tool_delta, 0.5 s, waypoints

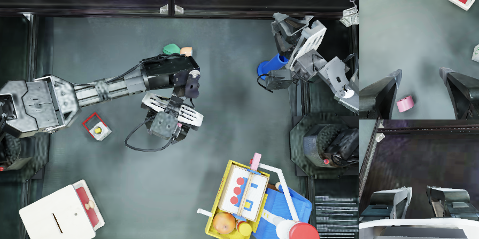R 242 573 289, -54 26 80, -15 -97 21, 22. L -21 715 35, -30 71 -63, -92 -3 40, 57. Camera 835, 4 99 11, 100 -4 0

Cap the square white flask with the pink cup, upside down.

R500499500500500500501 L393473488530503472505
